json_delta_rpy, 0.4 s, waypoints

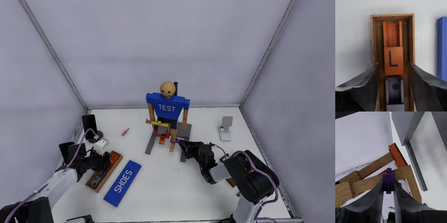R 393 -105 97, 89 36 -28, -33 10 -94, 15. L 304 302 62, 65 -33 -68, -44 -90 2, 41. Camera -79 -18 836, 69 -1 -72, -2 -100 0

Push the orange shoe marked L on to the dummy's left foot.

{"right": {"rotation": {"roll": -0.1, "pitch": 0.0, "yaw": 0.0}, "grip": 0.00}, "left": {"position": {"x": -0.1, "y": -0.5, "z": -25.9}, "rotation": {"roll": 0.2, "pitch": -0.9, "yaw": 0.5}}}
